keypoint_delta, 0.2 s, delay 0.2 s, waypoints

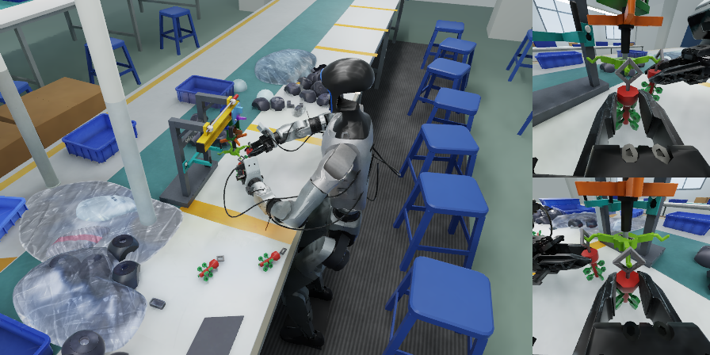R -69 804 1148, -88 25 -41, -42 0 91, 25. L -88 810 1066, -42 1 91, 91 -2 42, 25. Camera 893, 0 63 78, 100 0 0

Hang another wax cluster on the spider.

R496506498489504523511504477 L496504502477500489523500511
